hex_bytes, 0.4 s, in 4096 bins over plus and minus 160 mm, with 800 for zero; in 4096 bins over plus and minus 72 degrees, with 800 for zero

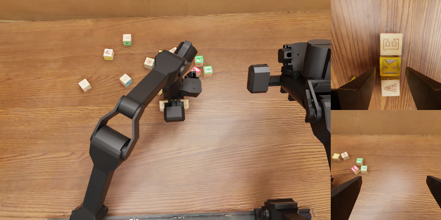R 274 608 346, -4 67 74, 100 0 6, 86. L 25 851 359, 8 100 0, 4 0 -100, 39. Camera 904, -1 93 36, 100 1 0

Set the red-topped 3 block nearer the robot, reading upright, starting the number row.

80080080080080080000099557C7A18FC91C574868
